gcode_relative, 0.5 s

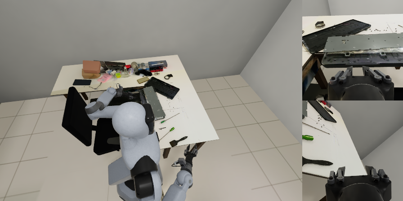R 421 -4 128, 63 72 -28, 65 -29 70, 57. L 69 674 56, 84 3 -54, 2 -100 -2, 28. Camera 6 -276 1192, 15 60 -79, 97 -24 0

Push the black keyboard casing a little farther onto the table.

T1 G91 G1 X-26.2 Y63.6 Z-13.2 A-6.1 B-7.2 C11.1 S50.6
T2 G91 G1 X15.8 Y10.5 Z-32.3 A0.2 B-0.4 C-0.2 S26.6
